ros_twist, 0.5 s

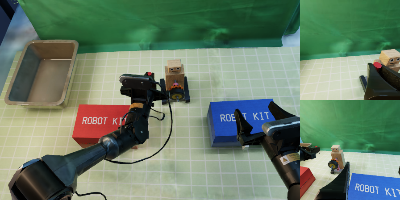R 297 -195 261, 94 28 -17, 27 -96 -10, 90. L 447 84 197, 96 -13 -23, -14 -99 1, 12. Camera -2 5 851, 49 10 -87, 5 -100 -8

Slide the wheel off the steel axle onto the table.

right_twist: {linear: {x: 0.099, y: 0.106, z: -0.027}, angular: {x: 0.08, y: 0.07, z: -0.04}}
right_gripper: {position: 0.084}
left_twist: {linear: {x: 0.058, y: 0.123, z: -0.026}, angular: {x: 0.02, y: 0.07, z: -0.11}}
left_gripper: {position: 0.000}
